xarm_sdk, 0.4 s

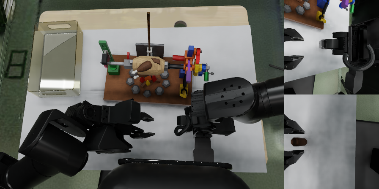R 265 -103 38, 0 0 -100, -1 100 0, 35. L 250 34 119, 0 -72 -69, -100 0 0, 33. Camera 137 8 821, 29 6 -96, 1 -100 -6
right.set_servo_cartesian([264.7, -103.5, 37.6, -179.9, 0.0, -179.4])
right.set_gripper_position(286)
left.set_servo_cartesian([249.9, 34.4, 118.8, -179.9, -46.1, -90.0])
left.set_gripper_position(268)

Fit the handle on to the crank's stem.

right.set_servo_cartesian([264.2, -103.3, 31.7, -179.9, 0.0, -179.4])
right.set_gripper_position(292)
left.set_servo_cartesian([250.0, 34.5, 118.9, -179.8, -46.1, -90.1])
left.set_gripper_position(275)
